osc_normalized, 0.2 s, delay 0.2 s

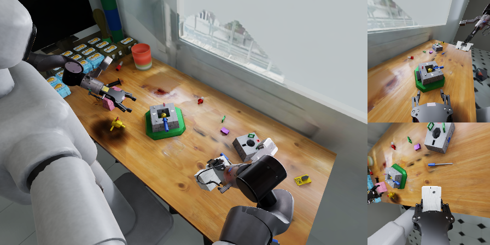R 312 -344 147, 20 42 -88, -12 -88 -45, 54. L 328 141 107, 49 -69 -53, -77 -63 10, 70. Camera 49 -447 735, 45 43 -78, 69 -73 0

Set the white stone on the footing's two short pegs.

[-0.003, 0.123, 0.034, 0.139, 0.020, 0.039, 0.62, -0.008, -0.006, 0.031, -0.088, -0.084, -0.043, -1.00]
